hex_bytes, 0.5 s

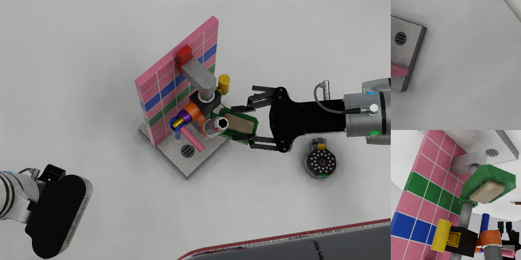R 67 609 243, -95 30 4, 4 26 -96, 32. L -212 724 166, 11 97 23, -36 25 -90, 22. Camera 831, 0 93 36, 100 0 0

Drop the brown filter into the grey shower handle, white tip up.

80080080080080080076C6EE90084F6EA81DAB2A10
